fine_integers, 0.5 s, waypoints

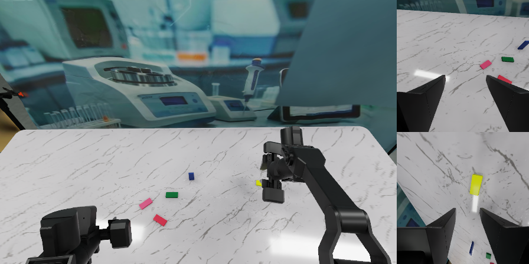R 507 -224 73, 40 22 -89, -92 14 -37, 36. L 328 252 130, 75 7 -66, 9 -100 -1, 63. Camera 110 -18 704, 69 2 -72, 0 -100 -2
50653,-22419,7290,-18037,19838,-1488,3622,32780,25152,13012,-28218,-1217,-12695,6293

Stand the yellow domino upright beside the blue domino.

50753,-24804,5076,-14297,23824,3064,3609,32740,25227,12957,-28312,-1249,-12601,6456
